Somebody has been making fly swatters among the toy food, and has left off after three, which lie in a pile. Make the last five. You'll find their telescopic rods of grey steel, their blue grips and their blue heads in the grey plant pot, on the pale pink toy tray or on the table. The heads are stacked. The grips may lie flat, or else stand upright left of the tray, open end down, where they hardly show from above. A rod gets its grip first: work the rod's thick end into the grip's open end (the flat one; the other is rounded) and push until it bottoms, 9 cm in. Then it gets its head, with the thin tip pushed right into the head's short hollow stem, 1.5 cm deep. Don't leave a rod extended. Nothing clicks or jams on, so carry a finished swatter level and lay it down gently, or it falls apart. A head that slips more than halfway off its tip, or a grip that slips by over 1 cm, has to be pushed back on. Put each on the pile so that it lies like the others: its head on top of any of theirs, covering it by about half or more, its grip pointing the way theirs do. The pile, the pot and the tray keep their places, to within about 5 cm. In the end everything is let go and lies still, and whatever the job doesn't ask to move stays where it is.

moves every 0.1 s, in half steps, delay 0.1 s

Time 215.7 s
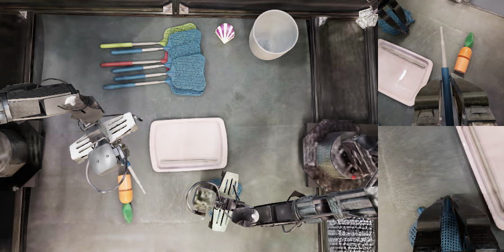C584 R515711226449585514527500596008 L468678247531577444413499451011

R499498497500500500493
R498492499 L500498500498502496490
R498486499 L500500500493502496490
R495464497 L499498497492504495490
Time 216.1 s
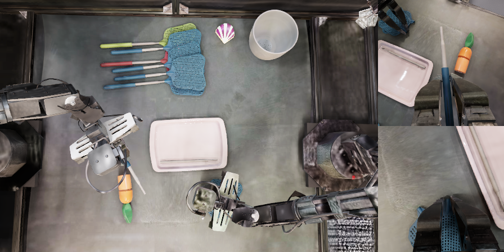C584 R516711226450585514527500596008 L468677246531576443412501453011

R493442496499504504493 L497502501491504496490
R485426493500514512493 L496504502493502500490
R481420485501522517493 L496506502
R471422472505526522493 L496506502
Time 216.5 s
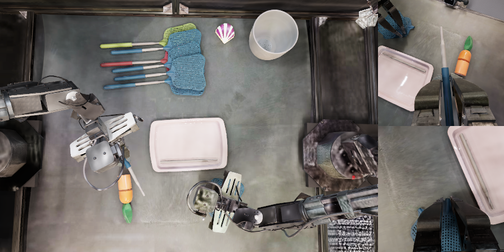C584 R515702228448583520535499594008 L468677246531573439411500454011

R462424466508530524493 L496506502
R455432463511532524493 L496504502
R452442464512532522493 L499504502
R449448462515532521493
